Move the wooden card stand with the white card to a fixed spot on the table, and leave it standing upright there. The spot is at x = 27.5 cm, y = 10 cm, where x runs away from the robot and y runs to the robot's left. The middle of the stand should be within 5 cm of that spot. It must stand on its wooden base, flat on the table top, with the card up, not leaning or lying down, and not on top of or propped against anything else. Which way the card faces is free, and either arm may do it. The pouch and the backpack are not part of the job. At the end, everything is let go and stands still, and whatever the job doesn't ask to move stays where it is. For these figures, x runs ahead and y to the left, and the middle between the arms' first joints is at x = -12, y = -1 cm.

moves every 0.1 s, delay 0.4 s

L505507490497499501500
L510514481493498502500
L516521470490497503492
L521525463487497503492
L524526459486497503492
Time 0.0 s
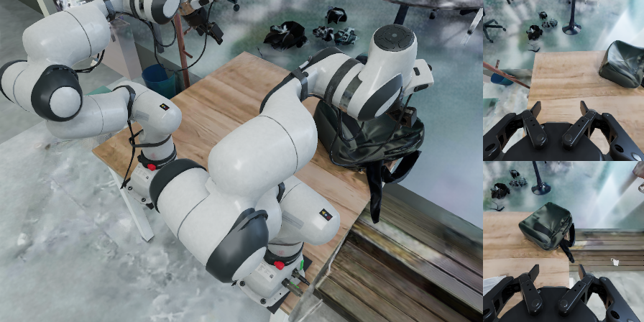C549 R594653423534587535575497434089e482611321 L469652530533586538575501434089e381612405

L519519469489497502500
L519519469489497502494
L520521467488497502495
L522525462486497502495
L518520470489497502500
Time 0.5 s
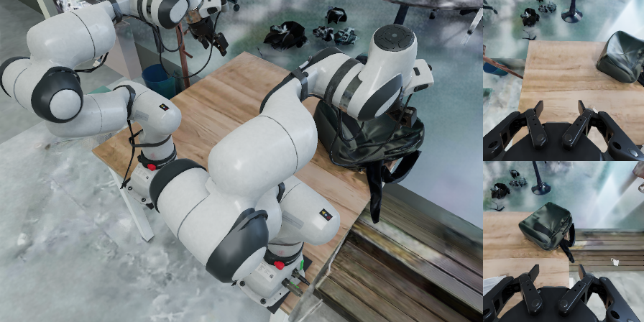C549 R594653423534587535575497434089e482611321 L473659520528592529577497437081e381611406

L518521469489497502495
L519523467488497502495
L521526462486496503495
L517520470489497502500
L517522469489497502495
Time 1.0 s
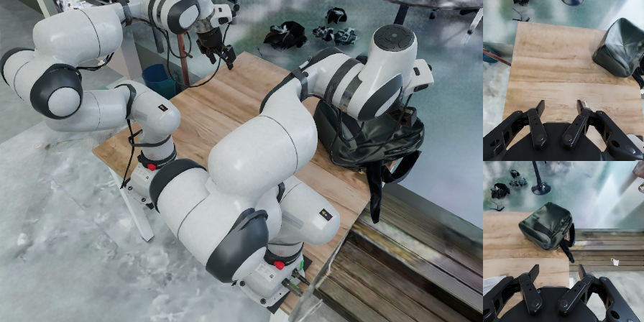C549 R594653423534587535575497434089e482611321 L478667510524595518580491440076e382609409

L518524467488497502495
L520528462486496503495
L515522470489497503500
L516523470489497503495
L517525469488497503495
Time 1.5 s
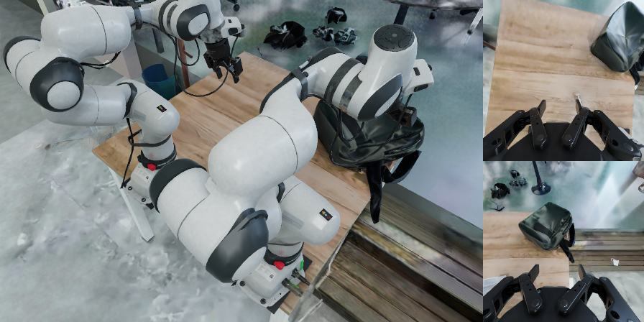C549 R594653423534587535575497434089e482611321 L484676500521598507582486445069e383605412

L520530465486496503495
L517524473489497502500
L517527474489497502494
L518529474489496502494
L519532472488496502494
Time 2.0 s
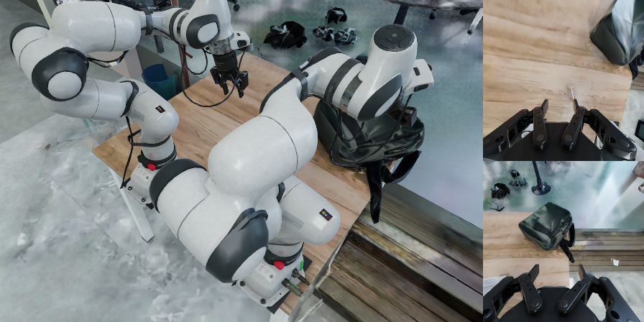C549 R594653423534587535575497434089e482611321 L489685490517598494585482450061e386600418

L516527477490497502500
L514525481491497502495
L513522484492497502495e523486518
L512520486493497501495e522488515
L511518487494497501500
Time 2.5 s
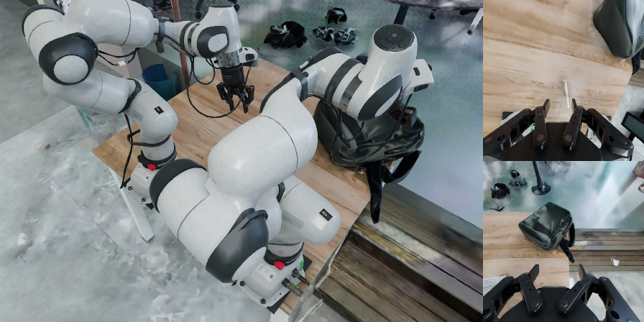C549 R594653423534587535575497434089e482611321 L493696481514597481587479455054e392594425

L510515490495498501500
L508512492495498500500
L508510493496499500500
L509508493496499499500
L509508492496499499500
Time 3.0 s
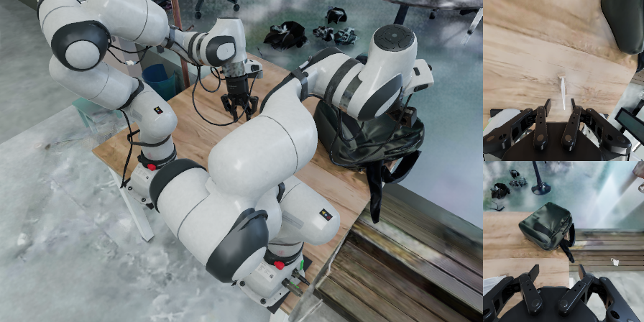C549 R594653423534587535575497434089e482611321 L496704476512596473589478460050e399590431

L509507492496500499500
L509505493
L508503494
L509500495
L509498496
